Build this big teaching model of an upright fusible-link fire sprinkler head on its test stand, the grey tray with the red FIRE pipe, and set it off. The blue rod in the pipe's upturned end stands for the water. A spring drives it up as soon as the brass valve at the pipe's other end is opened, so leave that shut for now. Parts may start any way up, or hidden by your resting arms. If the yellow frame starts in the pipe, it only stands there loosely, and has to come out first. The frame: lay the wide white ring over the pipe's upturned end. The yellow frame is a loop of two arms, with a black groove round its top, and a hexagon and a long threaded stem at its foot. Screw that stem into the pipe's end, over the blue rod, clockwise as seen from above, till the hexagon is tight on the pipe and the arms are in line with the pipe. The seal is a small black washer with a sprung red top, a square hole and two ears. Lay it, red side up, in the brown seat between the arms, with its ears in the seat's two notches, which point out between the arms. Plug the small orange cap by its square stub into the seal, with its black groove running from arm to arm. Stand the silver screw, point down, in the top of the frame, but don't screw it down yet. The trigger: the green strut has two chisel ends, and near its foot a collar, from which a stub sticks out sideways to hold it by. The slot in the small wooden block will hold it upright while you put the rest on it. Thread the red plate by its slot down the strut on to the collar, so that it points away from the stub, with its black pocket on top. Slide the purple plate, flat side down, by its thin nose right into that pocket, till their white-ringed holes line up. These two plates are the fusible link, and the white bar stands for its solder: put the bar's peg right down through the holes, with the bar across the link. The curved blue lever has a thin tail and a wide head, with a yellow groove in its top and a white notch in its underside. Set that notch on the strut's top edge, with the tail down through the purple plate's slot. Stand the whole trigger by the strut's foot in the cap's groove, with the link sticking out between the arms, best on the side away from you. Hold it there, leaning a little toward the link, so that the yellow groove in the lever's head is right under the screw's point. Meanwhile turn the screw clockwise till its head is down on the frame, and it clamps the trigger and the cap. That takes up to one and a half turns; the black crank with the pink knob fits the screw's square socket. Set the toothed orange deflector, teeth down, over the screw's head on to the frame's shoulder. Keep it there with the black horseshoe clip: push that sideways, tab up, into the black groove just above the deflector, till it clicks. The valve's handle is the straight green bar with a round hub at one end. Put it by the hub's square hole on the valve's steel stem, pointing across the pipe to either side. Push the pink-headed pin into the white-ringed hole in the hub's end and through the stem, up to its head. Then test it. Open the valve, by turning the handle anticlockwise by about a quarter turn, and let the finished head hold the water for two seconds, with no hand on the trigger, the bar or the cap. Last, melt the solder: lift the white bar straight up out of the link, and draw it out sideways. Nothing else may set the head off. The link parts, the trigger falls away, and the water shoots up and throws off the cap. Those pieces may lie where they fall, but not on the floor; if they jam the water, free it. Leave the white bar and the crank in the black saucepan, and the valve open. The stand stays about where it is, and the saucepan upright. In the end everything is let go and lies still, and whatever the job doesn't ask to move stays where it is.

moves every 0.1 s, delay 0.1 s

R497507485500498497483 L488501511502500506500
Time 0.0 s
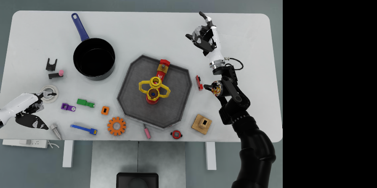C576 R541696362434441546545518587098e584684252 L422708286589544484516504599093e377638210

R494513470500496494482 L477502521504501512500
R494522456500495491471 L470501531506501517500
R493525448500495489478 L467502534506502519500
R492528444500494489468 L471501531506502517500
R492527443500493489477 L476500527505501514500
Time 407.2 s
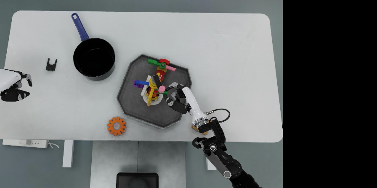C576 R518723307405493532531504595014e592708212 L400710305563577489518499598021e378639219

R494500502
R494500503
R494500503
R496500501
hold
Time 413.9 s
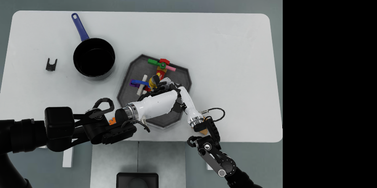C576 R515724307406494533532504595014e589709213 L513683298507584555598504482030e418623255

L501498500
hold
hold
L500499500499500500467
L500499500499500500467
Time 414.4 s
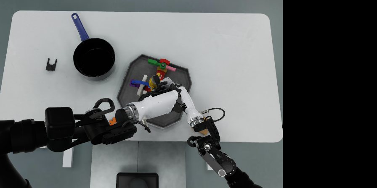C576 R515724307406494533532504595014e589709213 L513683298507584554598504481017e418622254

L500499501500500500488
L500499500500500499487
L500499500500500499487
hold
hold
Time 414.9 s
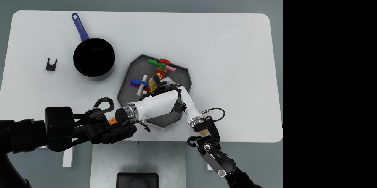C576 R515724307406494533532504595014e589709213 L513683298507584554598504481017e418622254

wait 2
L499498501498500499490
L499497502495500498490
L499496502495499498490
L499495502496499498490
L497496500
L495498499
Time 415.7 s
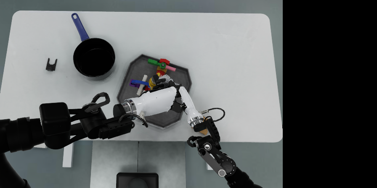C576 R515724307406494533532504595014e589709213 L512681299509587549598499482017e416623254

L494499498
L493500499
L489500500
L486501501
L485501503
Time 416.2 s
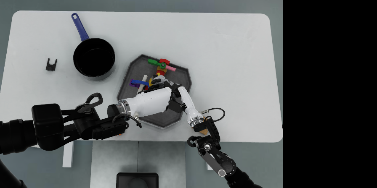C576 R515724307406494533532504595014e589709213 L508681298510587549598499482017e413623252

L485501505
L485501507e492497493
L486501509e494496494
L489498510
L490499511
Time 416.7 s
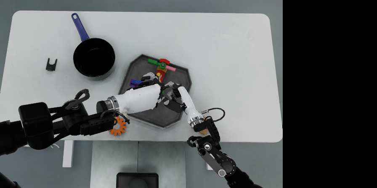C576 R515724307406494533532504595014e589709213 L502682300510587548598499481017e408622249

L491500513
L492501514
L495501515
L496502515
L499502515
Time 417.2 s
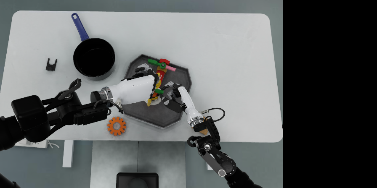C576 R515724307406494533532504595014e589709213 L498681308510587549598499482017e408623250

L501503514e511496504
L504503514e513495504
L506499514
L508500513
L509502511
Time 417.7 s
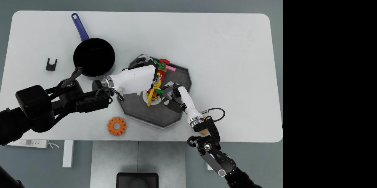C576 R515724307406494533532504595014e589709213 L499682314510587549598499482017e412623252

L511502510
L512501509
L513501507
L514501505
L515501503
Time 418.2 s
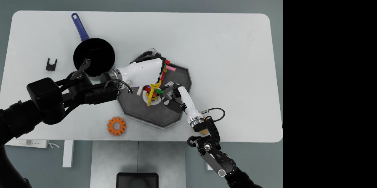C576 R515724307406494533532504595014e589709213 L504682319510587549598499482017e417624255

L516500501
L517500499e515497502
L517500497
L516500495
L515500493
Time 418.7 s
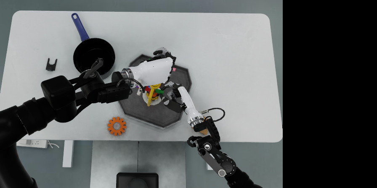C576 R515724307406494533532504595014e589709213 L511683319510587548598499482017e424624257

L514499490
L514499488
L512499487
L511499485
L509499484
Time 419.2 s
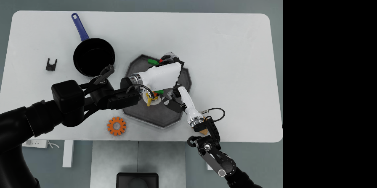C576 R515724307406494533532504595014e589709213 L517683315509587549599499483017e427623257

L508500483
L504500484
L502501484
L499500485
L497499485
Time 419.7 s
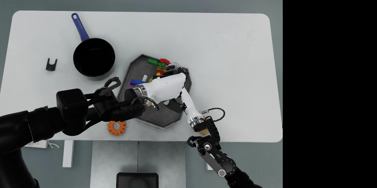C576 R515724307406494533532504595014e589709213 L519684308510587549598499482017e427622256

L495498487
L493498488
L491498489
L490498490
L489498492
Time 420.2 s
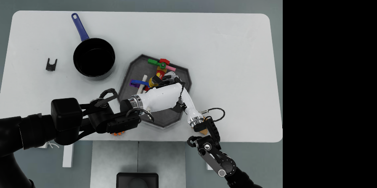C576 R515724307406494533532504595014e589709213 L516684300510587548598499482017e423620254

L487499494
L486499496
L486499497
L485499499
L485499501
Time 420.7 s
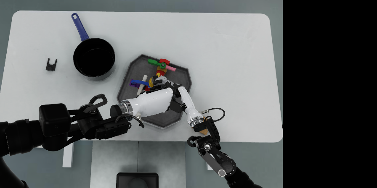C576 R515724307406494533532504595014e589709213 L509684298510587549598499482017e417619251

L485499503
L486500505
L486501507
L487501508
L491501506
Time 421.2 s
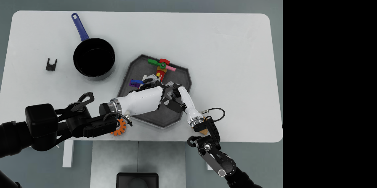C576 R515724307406494533532504595014e589709213 L503684299510587549598499481017e412619249

L496500503
hold
hold
L498501502
L497501503
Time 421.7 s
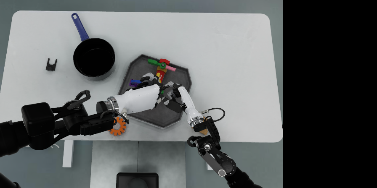C576 R515724307406494533532504595014e589709213 L502684300510587549598499482017e411620249

L496501504
L496500504
L497500503
L497501504
L497501505
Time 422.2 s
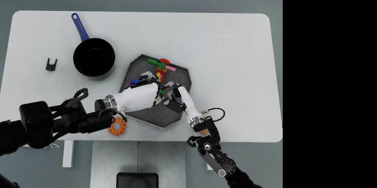C576 R515724307406494533532504595014e589709213 L501684301510587548598499481017e410620249

L496501505
R499500500 L496500505
L497500504e503496498
R500500500 L498501504e504495498
L499500504
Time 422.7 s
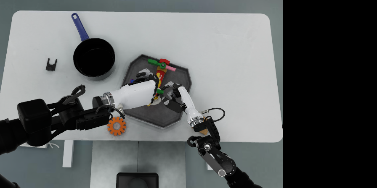C576 R515725307406494533532504594014e589709213 L499684303510587549598499482017e410620248

R500500500 L498500504
L498500505
L498500504
L499501505
R500500500 L499501505
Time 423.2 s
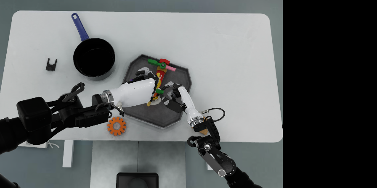C576 R515725307406494533532504594014e589709213 L498684305510587548598499482017e410619248

L498500505
L499500505
L499500505
L499500505
R500500500 L499501505e505496500
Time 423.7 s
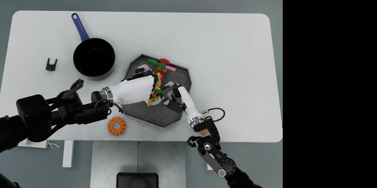C576 R515725307406494533532504594014e589709213 L498684307510587548598499482017e411620249

R500500500 L499501506e506496500
R499500500 L500500505
R499500500 L500500504
R500500500 L500500504
L500500505
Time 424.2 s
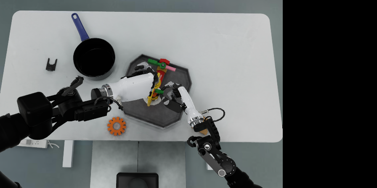C576 R515725307406494533532504594014e589709213 L498684309510587549598499481017e412619249

L500500505
L501501505
L501501504
R500500500 L501500504
R500500500 L501500504
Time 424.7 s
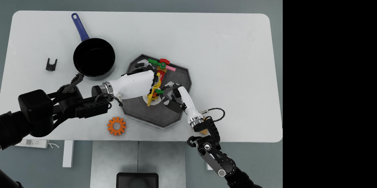C576 R515725307406494533532504595014e589709213 L498684310510587549598499482017e413619250

R499500500 L501501505
R499500500 L502501505
R500500500 L501500504e506497500
L502500503e506497500
L502500504
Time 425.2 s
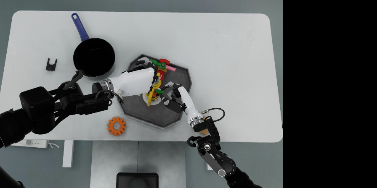C576 R515725307406494533532504595014e589709213 L498685312510587548598499482017e414619251

R500500500 L502500504
R500500500 L502500504
R499500500 L502500504
R499500500 L503500504
R500500500 L503500504
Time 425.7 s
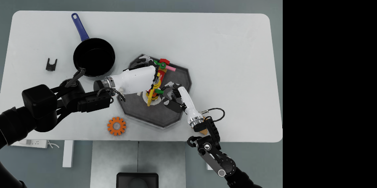C576 R515725307406494533532504594014e589709213 L499685314510587549598499482017e416619251

L500500500
L500500500
hold
hold
hold
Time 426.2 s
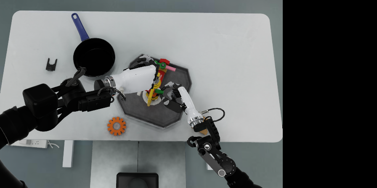C576 R515725307406494533532504594014e589709213 L499685314510587548598499482017e416620252

L502499502
L503499503
L503499504
L500500500
L500500500
hold
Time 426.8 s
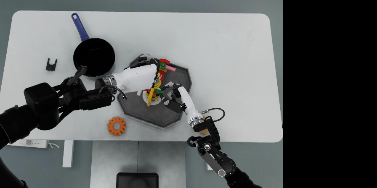C576 R515725307406494533532504594014e589709213 L500685315510587548598499482017e417620252

hold
L500499499
L500498498
L500498499
hold
hold
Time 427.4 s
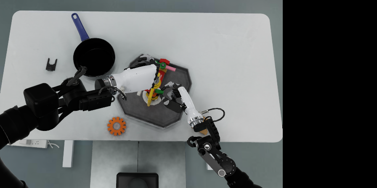C576 R515725307406494533532504595014e589709213 L500685315510587549598499482017e417620252

hold
hold
R500500500500500500518
R500500500500500500518
R500500500500500500513
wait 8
R501492500
R501484501
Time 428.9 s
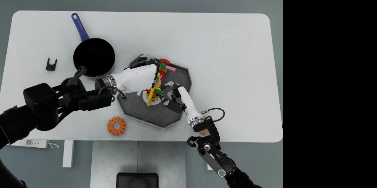C576 R515725307406494533532505595022e589709213 L500684315510587549598499482017e417620252

R502471502
R503465501
R503476501
R501492501
hold
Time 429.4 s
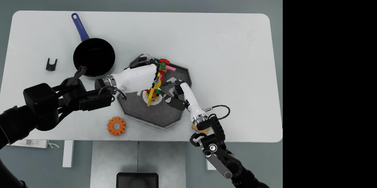C576 R515714308406494532532504595022e593705215 L500684315510587549598499482017e416619251

hold
R517499500500497495500 L500492500
R533498499499495490500 L500484500
R551496500500493485500 L498480503501499500490
R558497499500491482500 L493482506501497501490
R564497500500491480500e538446495 L478490517499488501490
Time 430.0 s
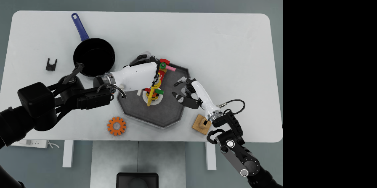C576 R532713307403511521521500598022e603694215 L499678315508587548599500483017e416618250

R564497499499491480500e532445496 L465496526499481501490
R566496500500491479500 L455510532498478502490
R565495501500491480500 L452519533498476503490
R565495501499491480500 L453530533497476503490
R564495501499491481500 L457537530497479502490
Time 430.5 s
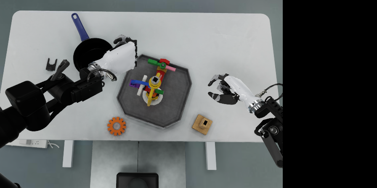C576 R560712307409540505504497600022e614674214 L480681328490588545598502518017e414618249

R560494501500491482500 L460545527497480503490
R555494500500492484500 L462550525497481503490
R545494501500494487500 L466554522497483503490
R537495501500495489500 L466556520497484503490
R527495501500496492500 L470555517497486502490
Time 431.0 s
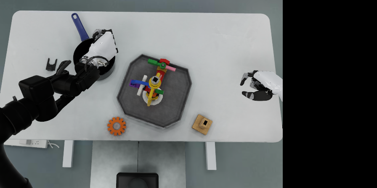C576 R589711308426566491486499599022e615665217 L458705343472589535585506553017e417629257

R522495501500497494500 L473554516497487502490
R512497500500498497500 L479547512498489502490
R504498501 L484540508498492502490
Re501493500 L491539503498496502490
Re501492500 L495542500
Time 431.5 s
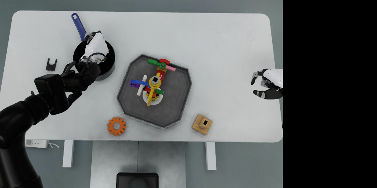C576 R594711308429570488484500599022e615664219 L449725349465590527574508566017e422644264

R501497500 L499545498
R500497500 L499545497
L499540497
L499535497
L499521498
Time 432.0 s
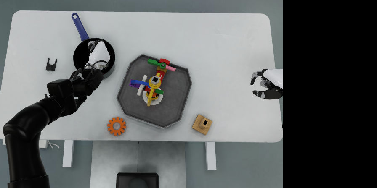C576 R594710308429570489484500599022e615662219 L449743349465590527574509567017e425656266

L500510497
L499502499
hold
hold
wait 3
L500501500500500500517
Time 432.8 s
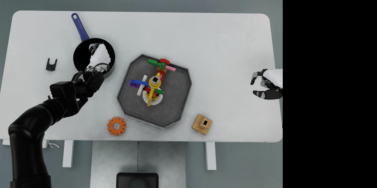C576 R594710308430570489484499599022e615662219 L448745349465590526574510566017e426659266

L500501500500500500517
L500501500500500500513
hold
hold
hold
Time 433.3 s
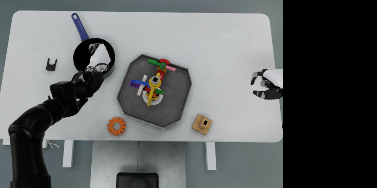C576 R594710308430570489484499599022e615662219 L448745349465590527574510566024e426658266

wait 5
L500482500
L500464500
L499452503
L500450504
L503465495498501497507
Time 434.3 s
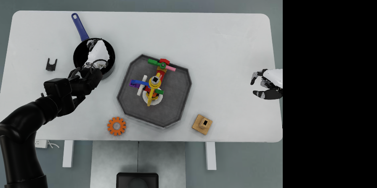C576 R594710308430570489484499599022e615662219 L448733348464590526574511566024e423649265

L506479486495501495507
L510499468488502491522
L513509456483504487520
L514515449480505485529
L514515448480504485523
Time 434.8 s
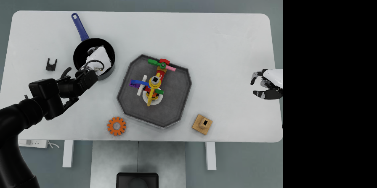C576 R594710308430570489484499599022e615662219 L454731333479597509580511559050e416641261

L514517446479504485528
L514518445479505485519
L514518445479504485516
L515519444478504485510
L515519447480504486505
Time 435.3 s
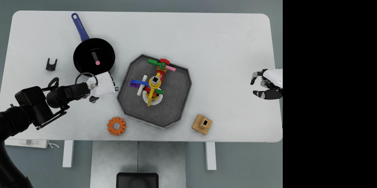C576 R594710308430570489484499599022e615662219 L463740305506596473587508548087e407644258

L514518450481504486500
L512515458483504488500
L509513466486503491500
L510509474490502493500
L509507478492501494500
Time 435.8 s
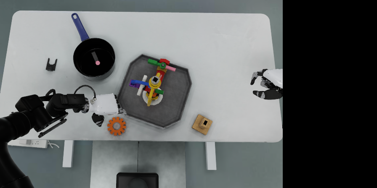C576 R594710308430570489484499599022e615662219 L470749282523580445592502540089e404654257

L506503488496501496500
L503501496
L502498501
L502498501
L502498501
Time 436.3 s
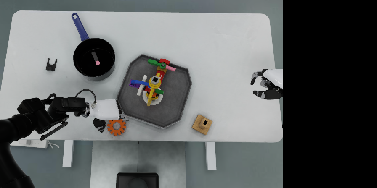C576 R594710308430570489484499599022e615662219 L471750279525577442592500539089e404657257

L502498501
L502497500
L503497500
L503498501
L502498502
L502498501
L502497500
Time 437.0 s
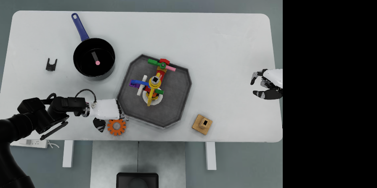C576 R594710308430570489484499599022e615662219 L471750279525577442592500539089e404657257

L502497501
L502498501
L502498501
L502498501
L502498502
L502498501
L502497501
L502497501
L502498501
L502498501
L502498501
L502497501
L502497501
L501498501
L501498501
L501506501
L502514501
L502517499
L502515498
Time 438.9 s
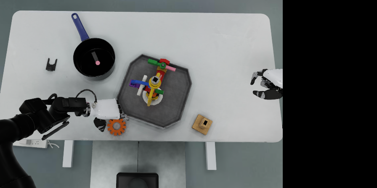C576 R594710308430570489484499599023e615662219 L472753280525578442592500539089e405659258

L502511498
L502508498
L501504498
hold
hold
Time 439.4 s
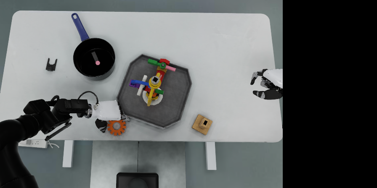C576 R594710308430570489484499599023e615662219 L472758279525577442592500539089e406663258

hold
L500500500499500500460
L500500500499500500460
L500500500500499500460
L501500500500499500460
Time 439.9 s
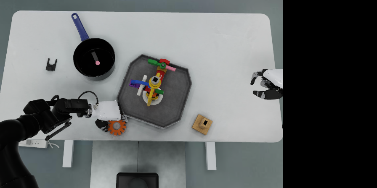C576 R594710308430570489484499599023e615662219 L472758279525577442592500539071e406663258

L500500500500500500460
L500500500500500500460
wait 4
L500490500
L500480500
L500474503
